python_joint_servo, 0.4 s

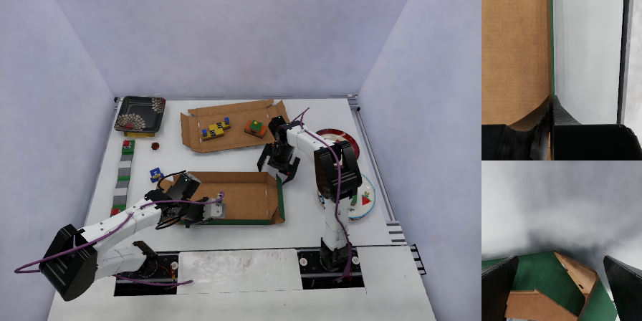R joints 20 118 84 -56 -8 45, 319 -139 28, -4 13 -99, -42 -90 -10, 92. L joints -41 67 33 -31 28 45, 140 111 48, -1 -61 -79, -100 3 -1, 2. Camera -158 4 953, 51 -2 -86, -3 -100 1
right.servo_j([0.348, 2.053, 1.470, -0.979, -0.142, 0.782])
right.gripper.move(0.092)
left.servo_j([-0.711, 1.163, 0.579, -0.537, 0.494, 0.787])
left.gripper.move(0.002)

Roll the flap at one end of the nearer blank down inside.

right.servo_j([0.342, 1.960, 1.365, -0.935, -0.178, 0.766])
left.servo_j([-0.702, 1.166, 0.570, -0.512, 0.481, 0.771])
left.gripper.move(0.000)
